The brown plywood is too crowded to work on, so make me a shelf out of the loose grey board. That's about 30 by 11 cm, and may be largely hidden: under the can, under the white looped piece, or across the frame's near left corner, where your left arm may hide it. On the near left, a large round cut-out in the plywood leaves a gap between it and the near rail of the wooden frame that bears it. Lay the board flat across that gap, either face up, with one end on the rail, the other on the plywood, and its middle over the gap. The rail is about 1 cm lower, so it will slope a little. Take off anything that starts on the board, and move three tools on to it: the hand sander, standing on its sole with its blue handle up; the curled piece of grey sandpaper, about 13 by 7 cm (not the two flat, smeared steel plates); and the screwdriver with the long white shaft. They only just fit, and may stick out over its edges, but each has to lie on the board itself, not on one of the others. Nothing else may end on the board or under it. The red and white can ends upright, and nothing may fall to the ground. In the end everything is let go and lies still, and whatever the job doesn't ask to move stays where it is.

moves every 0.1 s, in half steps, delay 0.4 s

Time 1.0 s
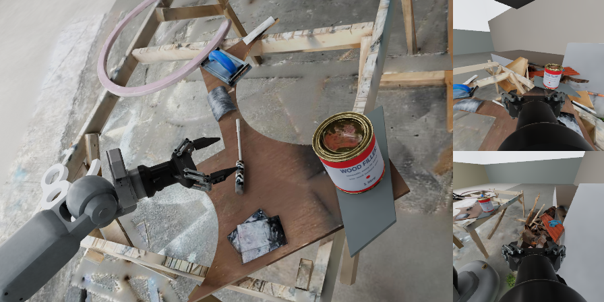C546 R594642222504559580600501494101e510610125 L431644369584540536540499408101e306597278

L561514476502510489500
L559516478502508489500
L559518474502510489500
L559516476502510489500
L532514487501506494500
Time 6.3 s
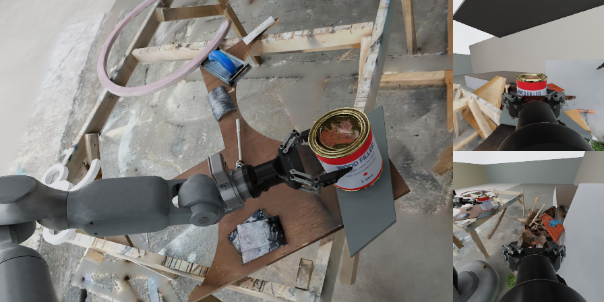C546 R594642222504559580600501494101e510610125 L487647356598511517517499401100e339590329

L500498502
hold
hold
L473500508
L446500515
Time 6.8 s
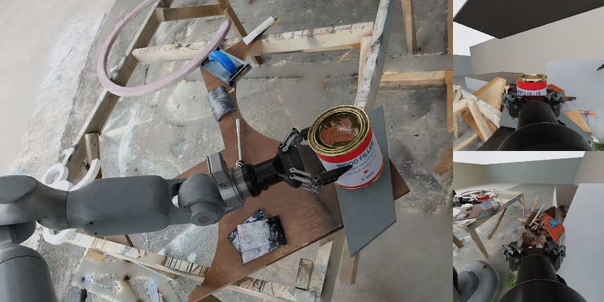C546 R594642222504559580600501494101e510610125 L487646356598509517517499401100e339590328

L431504523
L432510521
L432510517
L430508519
L430510521
L436510520
L460508515
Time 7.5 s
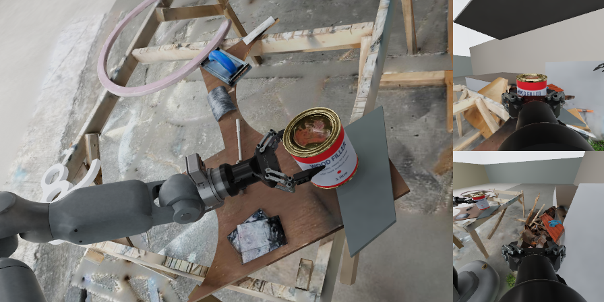C546 R594642222504559580600501494101e510610125 L474645359598509516516500401100e330589320

L465514512
L465516508
L465520510
L477528508
L488530502
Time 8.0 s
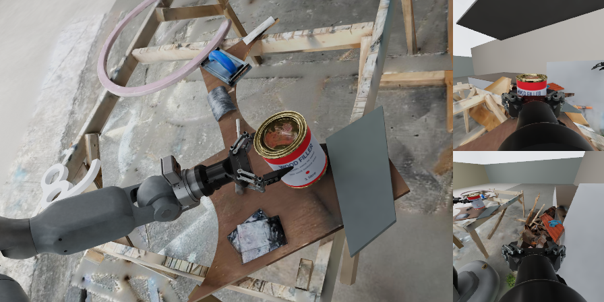C546 R594642222504559580600501494101e510610125 L460646363598509517517500401100e322589312

L492532499
L492526499
L492524499
L494520501
L496522499
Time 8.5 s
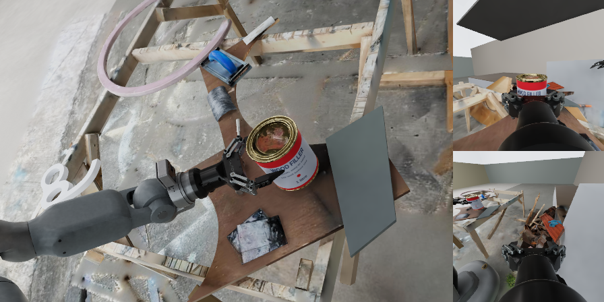C546 R594642222504559580600501494101e510610125 L455649365598508517517501401100e321589311

L498522498
L498524498
L496518499496498503514
L496512499
L496510499
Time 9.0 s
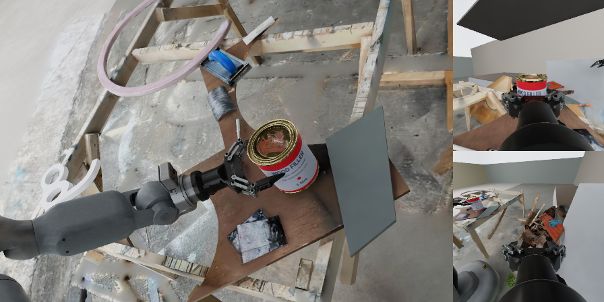C546 R594642222504559580600501494101e510610125 L455652365598508517517501401100e322590312

L493528495495500505500
L489536494495500507500
L491530495495500507500
L495518497
L495508497
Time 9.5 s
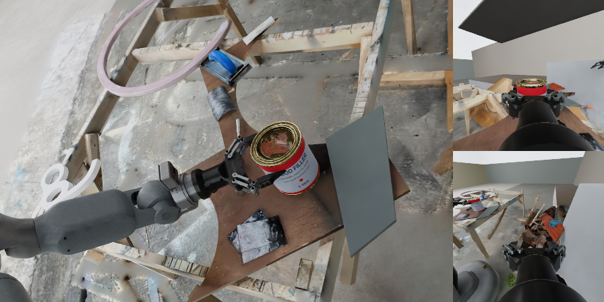C546 R594642222504559580600501494101e510610125 L456650366598506517517502401101e323590313

L497506496
L500504498
hold
hold
hold
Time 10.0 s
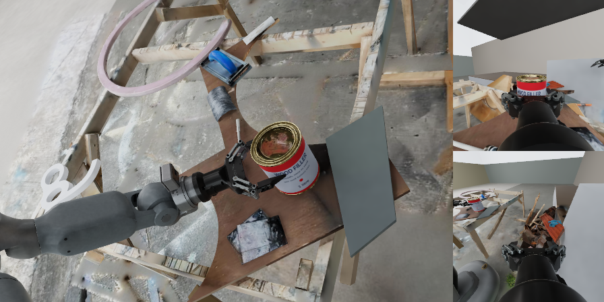C546 R594642222504559580600501494101e510610125 L454653365598509517517500401101e323590313

hold
L481500495
L462500492
L454498491502500500500
L459492494504500501500
L467470495510508511500
L475448498517516516500
L480426503523518517500
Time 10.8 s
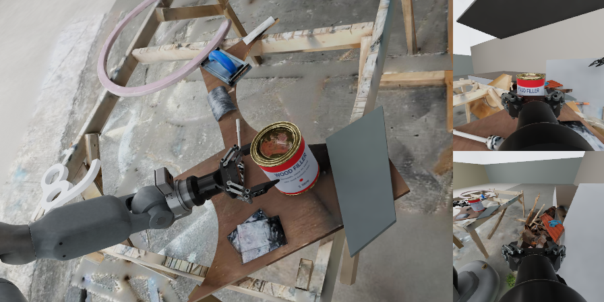C546 R594642222504559580600501494101e510610125 L450654364598510516517500401101e320590309

L482430501521518519500
L491434497521518519500
L501446492523520519500
L513462482523520519500
L523472478522520521500
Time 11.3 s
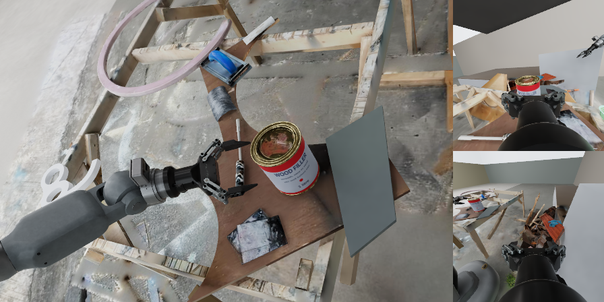C546 R594642222504559580600501494101e510610125 L442646361597522506503512401101e313590298

L534482470522522521500
L540488469524522521500
L543494465522522521500
L545492464521522519500
L543494465521522519500
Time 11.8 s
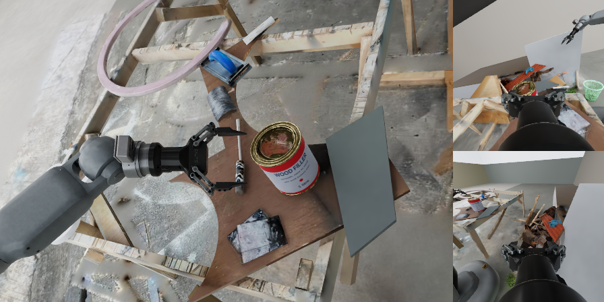C546 R594642222504559580600501494101e510610125 L444638357591541494481529406101e313591297

L541496465522520521500
L543494465522520521500
L543494463522522521500
L541498467522524521500
L540502469522522521500
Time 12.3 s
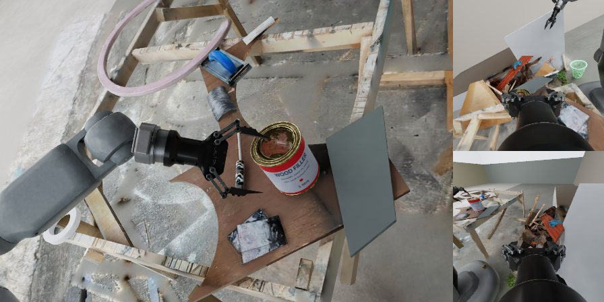C546 R594642222504559580600501494101e510610125 L454638348579561487457539419101e319588308

L538506472522522521500
L538508470522522521500
L536512474520522521500
L534514472520522521500
L531520479522520521500
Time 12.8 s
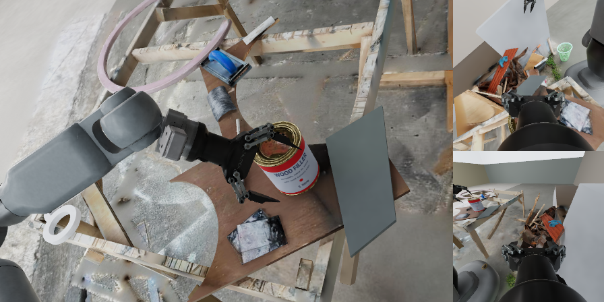C546 R594642222504559580600501494101e510610125 L464640340561578487434541437101e331582321

L529524479522522521500
L527528479520522521500
L528530483520520521500
L526534486520520523500
L526536486520522523500
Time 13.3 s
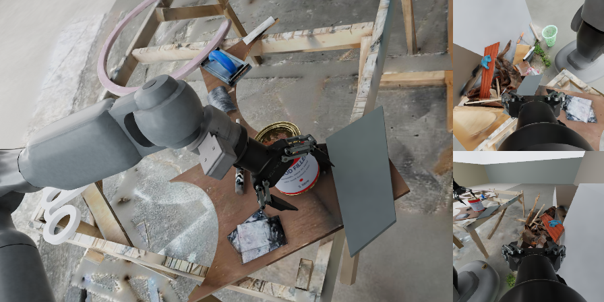C546 R594642222504559580600501494101e510610125 L472645333542590493416536459101e350572333

L526538488522520521500
L525538490522520521500
L515520494510512513500
L514518498510510511500
L516522497512512514500
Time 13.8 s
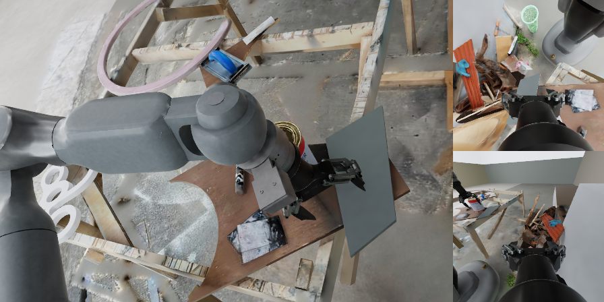C546 R594642222504559580600501494101e510610125 L479654328522597504404522482101e374564340

L517524489512512514500
L510512498507506507500
L506510499505506505500
L508512501507506507500
L510512496507506507500e541482487
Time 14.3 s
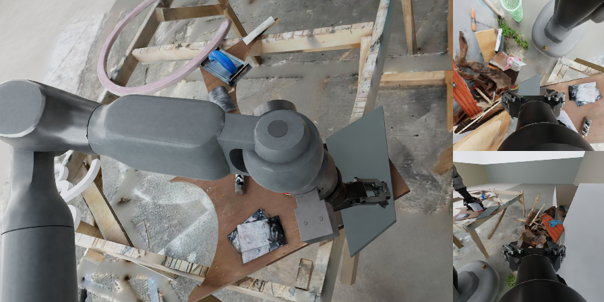C546 R594642222504559580600501494101e510610125 L483661325509598514401510497101e392559340

L510512496505506505500e537480488
L510508498505506505500
L508510499507506507500
L508506499505504505500
L504502501
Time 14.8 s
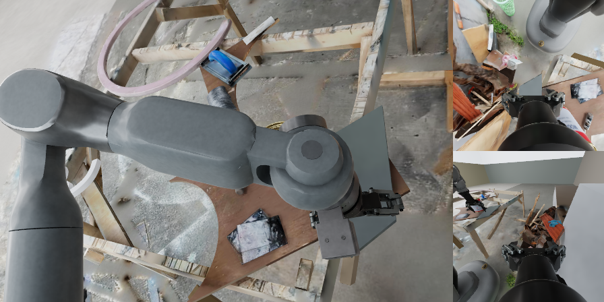C546 R594642222504559580600501494101e510610125 L485665324504598520400504503101e402557338

hold
hold
hold
L501518504
L501536508
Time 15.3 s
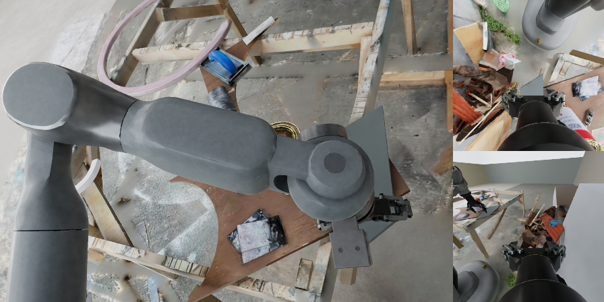C546 R594642222504559580600501494101e510610125 L486667324501597523400499507101e409555337

L497540509500498500500
L501532508
L502524510
L502520510
L503510516
L503504520
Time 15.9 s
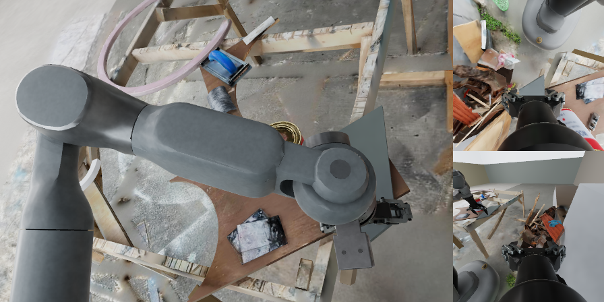C546 R594642222504559580600501494101e510610125 L486673325501597523400499506101e410558338

L504500524
L502500524
L502500524
L504502526
L503502516500498498460e491512506
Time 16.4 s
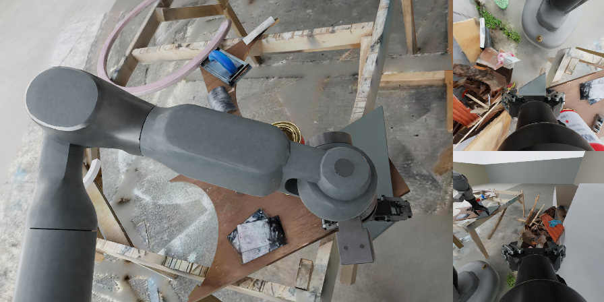C546 R594642222504559580600501494101e510610125 L486676328501597523400499506101e410561339

L501500506500498498460e493510505
L502498500500500500460
L502498500500500500460
L502498500500500500460
L502488502
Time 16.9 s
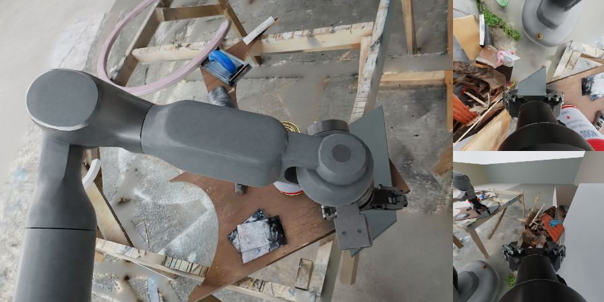C546 R594642222504559580600501494101e510610125 L487677333501597523400500506097e408562339

L502478502
L504460501
L504446499
L504464499
L502486500
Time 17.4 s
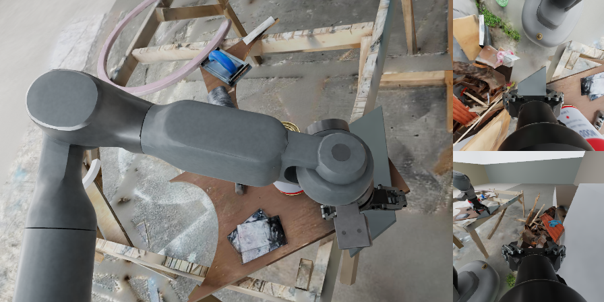C546 R594642222504559580600501494101e510610125 L486676333500597523400499506097e408562339

hold
hold
hold
hold
L500472500
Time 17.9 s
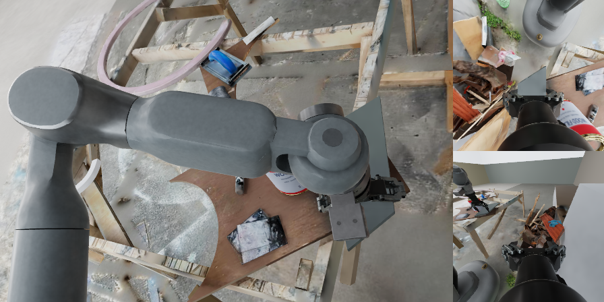C546 R594642222504559580600501494101e510610125 L487669333501597523400500506097e406557338

L500446500
L506414499
L503400495
L503394495e476428465
L500396498e477422459
L483418505504502497490
L464442506502504500490
L444470503500506500490
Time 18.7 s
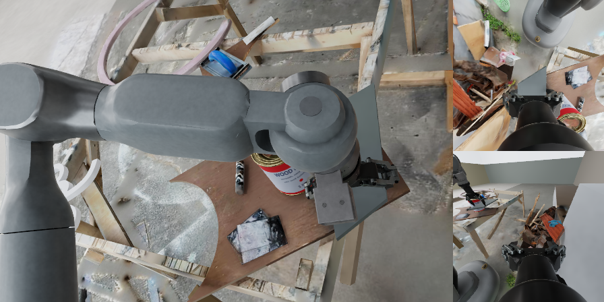C546 R594642222504559580600501494101e510610125 L486651332500597522400499506097e401550335

L436486504502506498490e429466475
L452498502e454464469
L448502502500504502490
L436504504500508502490
L444502507
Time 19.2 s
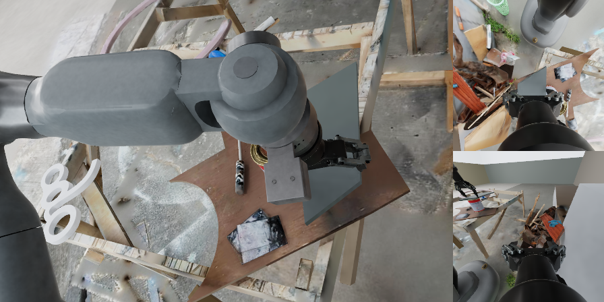C546 R594642222504559580600501494101e510610125 L478635333503597523400501509097e389539329

L446502503500506500490e444488477
L434502507500506500490e430490471
L442502505500504500490
L446506503500506500490
L436502504502506500490
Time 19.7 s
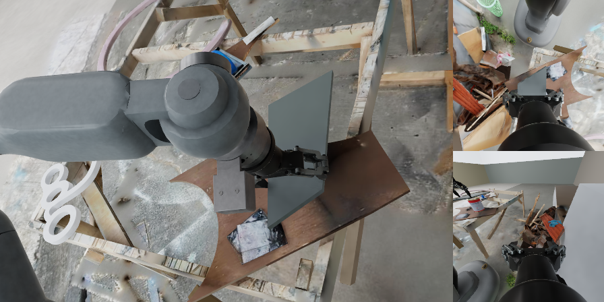C546 R594642222504559580600501494101e510610125 L464635334503597524401500514097e374536325

L446502505e443504475
L446502503500506500490e444504468
L434502505500508500490
L446504505
L448504502500504500490
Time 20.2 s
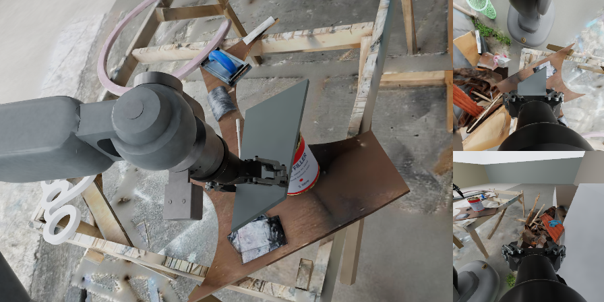C546 R594642222504559580600501494101e510610125 L448635335505597524402500518097e357538320

L436502506502506500490e430536465
L448504502e446522464
L448508502500504500490
L436510506500508502490
L450510504e449548470
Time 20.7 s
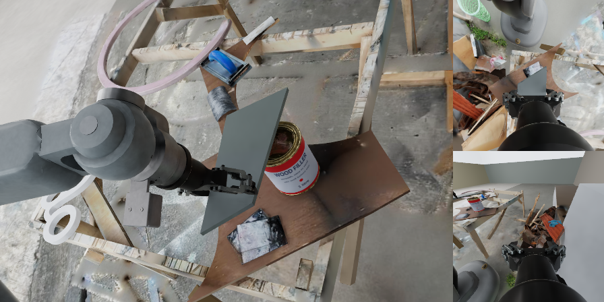C546 R594642222504559580600501494101e510610125 L434635337506597524403500524097e340545313

L452512504500504498490e450556467
L438516506502506500490
L453518499
L458520501500504498490
L444522507500506498490e460480415
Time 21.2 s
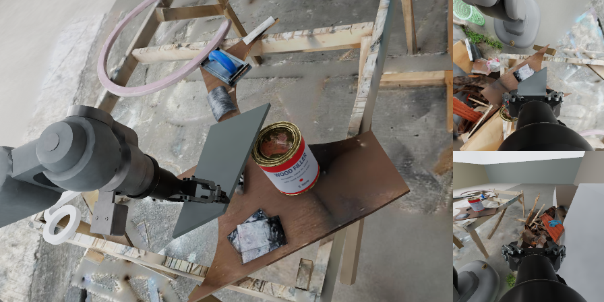C546 R594642222504559580600501494101e510610125 L419637338507597524404500529097e325558305

L448526502e471438409
L431534501498502502490e477422394
L428536504498502502490
L447528498
L449530500498502500490
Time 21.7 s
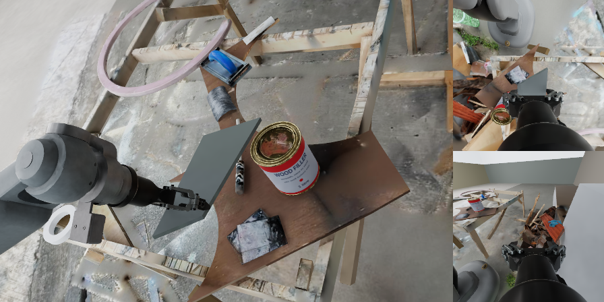C546 R594642222504559580600501494101e510610125 L408640339510596525406501534097e314572295

L444534505502504500490
L448530502
L445530501498502502490e530426459
L444534503498506500490e528434463
L442530503
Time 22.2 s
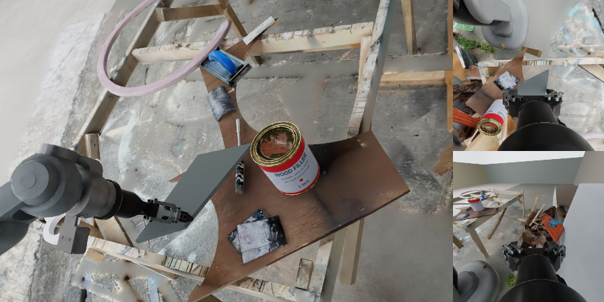C546 R594642222504559580600501494101e510610125 L394648340511596524407501537097e311559275

L448530502498500502490
L442534505500504500490e511478480
L448530504e520464487
L444530503500500502490
L438534504500502502490
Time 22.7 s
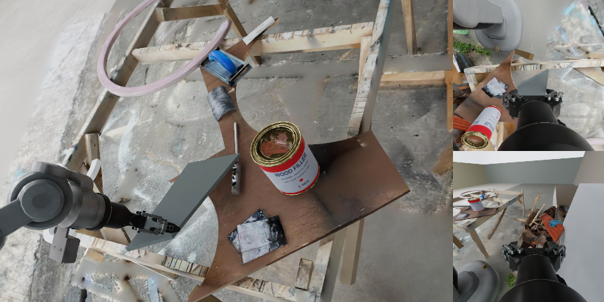C546 R594642222504559580600501494101e510610125 L381656341511597524409501541097e316546265

L446528503e525464506
L454530505500500500490e534452523
L454532505500504502490
L458530503
L474530502e519480531
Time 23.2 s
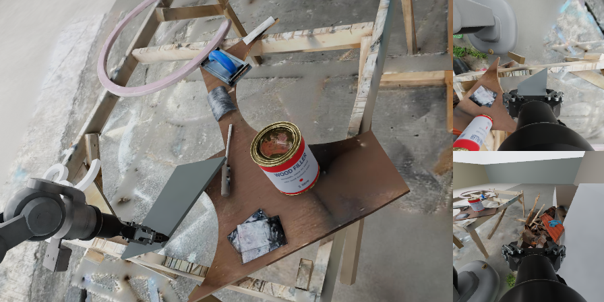C546 R594642222504559580600501494101e510610125 L369664342512596524410501544097e318542262

L484528501e524476539
L488522498
L492518501
L492518501
L492512501e511492518
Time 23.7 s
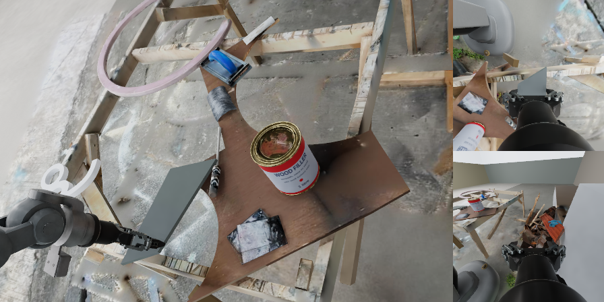C546 R594642222504559580600501494101e510610125 L361672343513596524411501545097e323536268

L492512501e513490520
L494512501
L496514501
L496508501
L496504501
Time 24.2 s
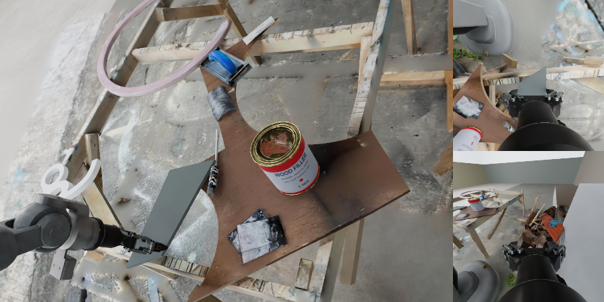C546 R594642222504559580600501494101e510610125 L360676343513596523411501545097e324535273

L496502501
L496500501
L496500501
L496502501
L496502501
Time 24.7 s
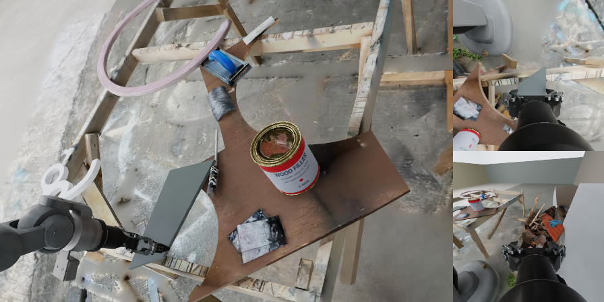C546 R594642222504559580600501494101e510610125 L360678343513596523411501545097e324536275

L496500501
L496500501
L496500501
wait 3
L496498501502502500490
L496496501
L498494498504500499490
L502492498506498497490
L501494494504494497490
L499498492502492498490
L499500494500492500490
L499500494498492500490
L503500495496496501490
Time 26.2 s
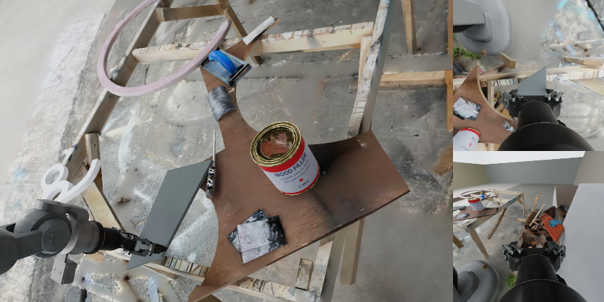C546 R594642222504559580600501494101e510610125 L359677343512596526410500544097e325535273

L506502499496498501490
L506502501496500501490
L506502501
L507500503
L506498501
